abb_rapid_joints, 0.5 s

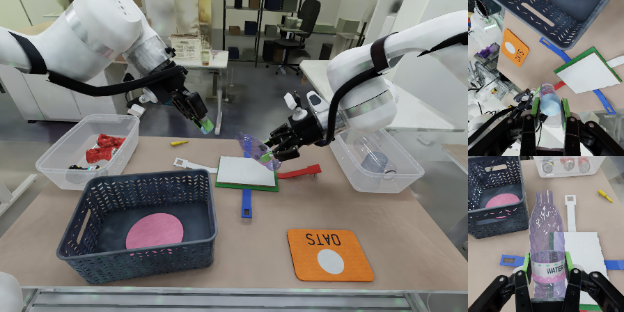R joints 31 -5 -13 -136 71 126 -117, 456 -89 153, 0 82 -58, 100 0 0, 50. L joints 14 -16 -34 -123 -49 109 -128, 428 77 252, -8 -59 -80, 76 48 -43, 30. Camera -82 23 555, 79 -4 -61, -1 -100 5
T_ROB_R: MoveAbsJ [31.2,-4.7,-13.0,-136.0,70.7,126.2,-117.2], vmax, fine, tool0;
T_ROB_R: g_MoveTo 50.1;
T_ROB_L: MoveAbsJ [13.9,-16.0,-33.6,-123.2,-48.8,109.3,-127.7], vmax, fine, tool0;
T_ROB_L: g_MoveTo 30.0;

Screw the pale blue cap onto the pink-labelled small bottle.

T_ROB_R: g_MoveTo 9.8;
T_ROB_L: MoveAbsJ [13.4,-10.4,-35.0,-122.2,-57.7,115.9,-129.9], vmax, fine, tool0;
T_ROB_L: g_MoveTo 0.0;
